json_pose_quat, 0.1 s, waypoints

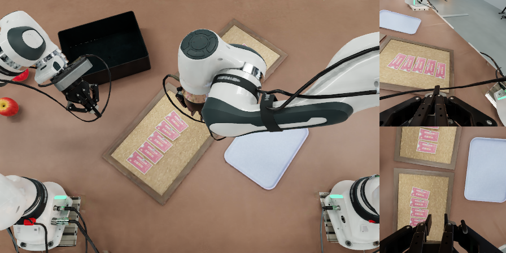R 231 -3 249, 1 -1 -100, -52 -85 1, 29. L 263 325 182, -53 -50 -68, -81 55 22, 0. Camera -91 12 1038, 34 1 -94, 0 -100 -1
{"right": {"position": [0.231, -0.003, 0.249], "rotation": [0.005, 0.962, -0.272, 0.006], "gripper": 0.029}, "left": {"position": [0.263, 0.325, 0.182], "rotation": [0.387, 0.468, -0.789, 0.089], "gripper": 0.000}}

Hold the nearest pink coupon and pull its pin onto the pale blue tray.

{"right": {"position": [0.201, 0.087, 0.209], "rotation": [0.003, 0.949, -0.314, -0.003]}, "left": {"position": [0.232, 0.295, 0.142], "rotation": [0.414, 0.373, -0.825, 0.096]}}
